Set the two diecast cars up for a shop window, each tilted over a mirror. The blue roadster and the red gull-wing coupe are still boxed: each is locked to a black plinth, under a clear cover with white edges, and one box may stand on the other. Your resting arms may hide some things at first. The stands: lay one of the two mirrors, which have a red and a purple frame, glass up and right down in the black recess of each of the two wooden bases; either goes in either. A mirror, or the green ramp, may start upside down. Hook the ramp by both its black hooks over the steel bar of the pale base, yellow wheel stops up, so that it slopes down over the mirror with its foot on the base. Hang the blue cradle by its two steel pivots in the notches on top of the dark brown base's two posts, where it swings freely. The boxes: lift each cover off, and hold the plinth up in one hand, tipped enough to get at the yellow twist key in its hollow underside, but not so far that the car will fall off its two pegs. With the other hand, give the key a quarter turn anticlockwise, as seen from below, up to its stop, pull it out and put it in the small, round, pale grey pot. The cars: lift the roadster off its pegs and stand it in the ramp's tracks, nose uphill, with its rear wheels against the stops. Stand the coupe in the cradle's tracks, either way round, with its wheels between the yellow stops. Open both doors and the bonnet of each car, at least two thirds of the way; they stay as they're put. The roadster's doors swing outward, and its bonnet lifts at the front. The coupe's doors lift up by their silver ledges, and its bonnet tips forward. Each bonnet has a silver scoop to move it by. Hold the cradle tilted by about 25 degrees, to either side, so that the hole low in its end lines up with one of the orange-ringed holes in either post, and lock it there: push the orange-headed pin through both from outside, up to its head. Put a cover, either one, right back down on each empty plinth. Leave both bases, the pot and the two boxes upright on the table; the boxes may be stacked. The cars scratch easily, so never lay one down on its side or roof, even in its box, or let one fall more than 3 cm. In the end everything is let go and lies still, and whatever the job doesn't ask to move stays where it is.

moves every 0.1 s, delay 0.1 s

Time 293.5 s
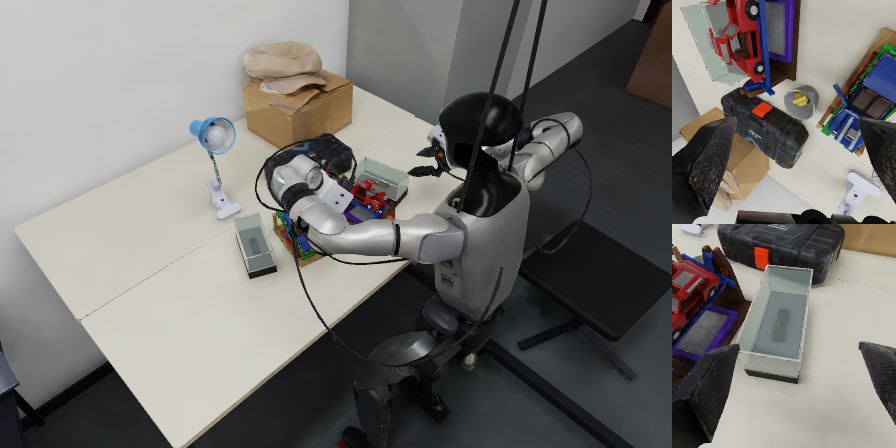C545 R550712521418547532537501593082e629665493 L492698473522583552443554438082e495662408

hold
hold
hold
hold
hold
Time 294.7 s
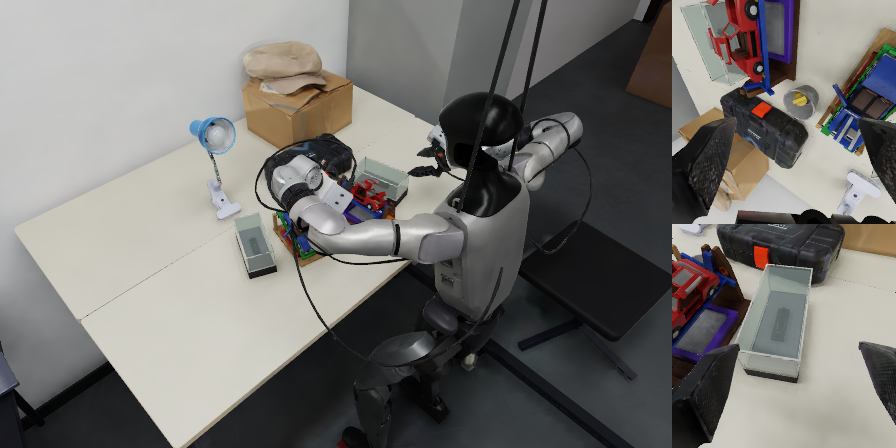C545 R550712521418547532537501593082e629665493 L492698473522583552443554438082e495662408

done
